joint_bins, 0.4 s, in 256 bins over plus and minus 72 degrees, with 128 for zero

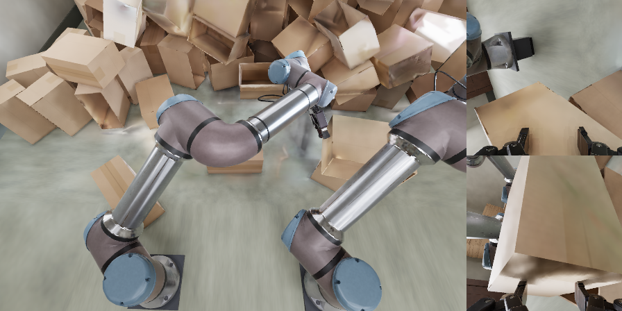R joints 40 -38 51 -34 -91 -285, 423 -589 270, -62 70 -36, 43 -9 -90, 58. L joints 45 -33 42 -73 -143 56, 484 -313 278, -75 -39 -53, 62 -14 -77, 59. Camera -6 -6 960, 51 4 -86, 2 -100 -4

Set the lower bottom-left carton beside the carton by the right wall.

134 112 153 116 145 128 171 136 127 119 147 142 145 169
